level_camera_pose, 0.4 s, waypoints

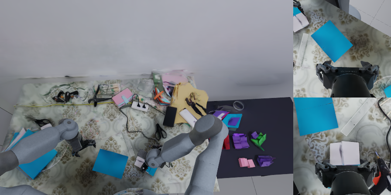R -7 1269 191, -18 98 9, 47 0 88, 100. L -365 1135 228, 11 98 -18, -85 0 -53, 102. Camera 1321, 0 88 48, 100 0 0
R498817298482598509547500588100 L409784307511598482415500447102

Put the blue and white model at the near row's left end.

R498805298482598511547499588096
